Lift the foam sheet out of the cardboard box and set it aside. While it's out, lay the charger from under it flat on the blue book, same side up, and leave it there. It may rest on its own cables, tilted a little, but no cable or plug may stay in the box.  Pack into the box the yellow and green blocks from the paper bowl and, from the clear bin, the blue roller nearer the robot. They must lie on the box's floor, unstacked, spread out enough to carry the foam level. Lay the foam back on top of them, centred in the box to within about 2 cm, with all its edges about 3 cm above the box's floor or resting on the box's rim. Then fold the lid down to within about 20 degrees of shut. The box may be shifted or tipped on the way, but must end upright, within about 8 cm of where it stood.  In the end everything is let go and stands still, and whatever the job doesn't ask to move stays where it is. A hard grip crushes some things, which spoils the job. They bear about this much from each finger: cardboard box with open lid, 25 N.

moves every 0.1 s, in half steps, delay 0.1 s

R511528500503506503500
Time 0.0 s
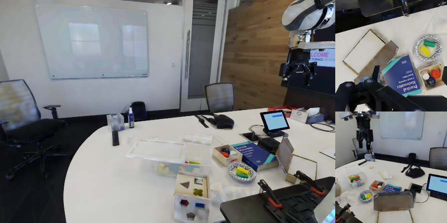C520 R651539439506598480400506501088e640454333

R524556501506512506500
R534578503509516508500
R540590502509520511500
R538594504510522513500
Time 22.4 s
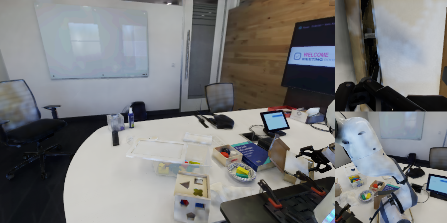C520 R701656454452577541443437553089e681503396

R475512523511498506500
R479512519509500506500
R485514513504500504500
R487514507
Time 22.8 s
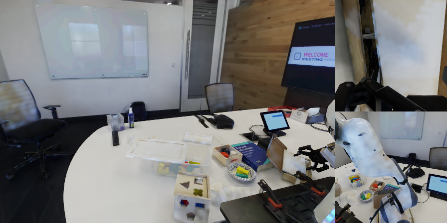C520 R700655456451575544444434551089e681504396

R489516506
R489516506
R489516506
R489516506
R489516506
R490516504
R489516503
R489516503
R489516503
R493508501493494493500
R496502499486490483500
R496508499477490475500
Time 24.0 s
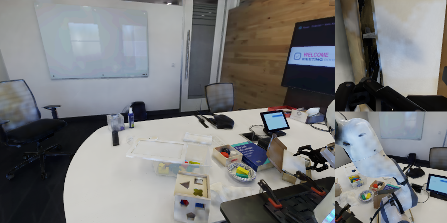C520 R700655456451575544444434550089e681504396

R496512496470492468500
R494514492466494464500
R491514486463496464500
R493514482463498464500
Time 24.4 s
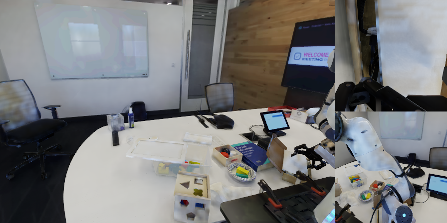C520 R699657458461586533433449554089e674503401

R494512480466500464500
R493506482474502475500
R491502486483502483500
R501498484489502489500
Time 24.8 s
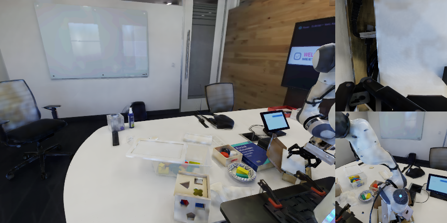C520 R695661459471593522427464558089e665502405

R518488487493504490500
R515486490493504493500
R513486493493504493500
R510486496493504493500
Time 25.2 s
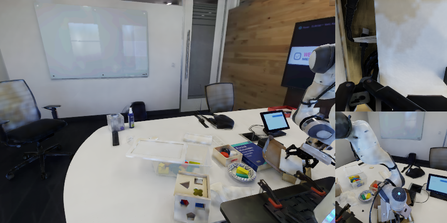C520 R695661459473594521427465559089e663503406

R507486499493504493500
R507486499494504494500
R508486497496504493500
R508486497496502493500
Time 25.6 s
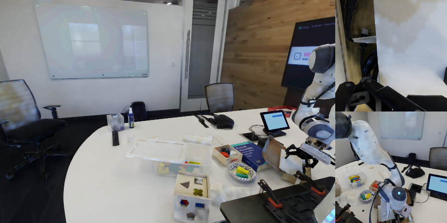C520 R694661459473594521427466559089e663503406

R508486497496502493500
R508486497496502493500
R508486497496502493500
R510486496496502496500
R508486494
